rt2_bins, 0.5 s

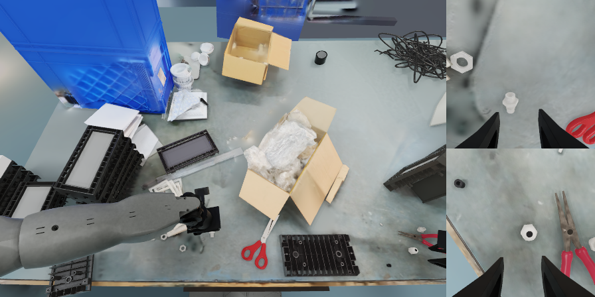R 258 -590 59, 17 29 -94, 87 -49 0, 37. L 335 108 59, 3 -21 -98, 12 -97 22, 36. Base. Head 0 58. Camera 160 62 819, 53 1 -85, 2 -100 0

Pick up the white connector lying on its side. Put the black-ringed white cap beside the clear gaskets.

0 129 130 127 129 127 127 149 128 128 127 128 127 128 152 128 128 128 128 128
